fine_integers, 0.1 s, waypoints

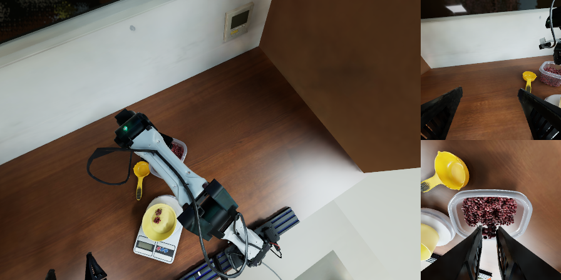R 427 -119 111, -2 -1 -100, 61 -79 0, 20. L 242 228 175, 99 -8 -11, -9 -99 -9, 96. Camera 229 -204 718, 26 -14 -95, -48 -88 0
42706,-11858,11065,29680,10036,-293,2036,24165,22787,17454,-23304,1974,-20910,9572

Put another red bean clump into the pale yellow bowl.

42529,-11746,11371,29626,10133,-57,1874,24164,22765,17479,-23299,1986,-20927,9580
